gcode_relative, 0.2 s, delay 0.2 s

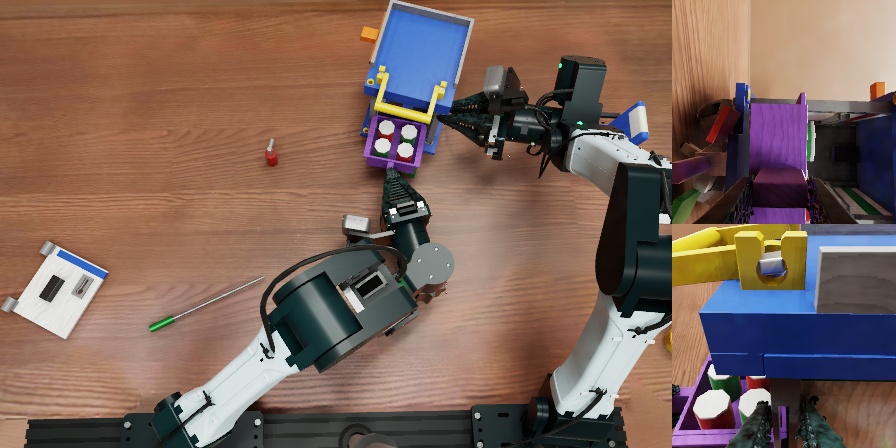R 450 -135 142, 28 94 -18, 96 -28 2, 12. L 375 -49 79, 97 22 1, -1 2 100, 22. Camera 18 46 899, 33 -1 -95, -3 -100 0

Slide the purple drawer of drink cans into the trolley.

T1 G91 G1 X0.0 Y0.0 Z0.0 A0.0 B0.0 C0.0 S0.4
T2 G91 G1 X-0.4 Y-0.1 Z0.4 A0.0 B0.0 C0.0 S10.5
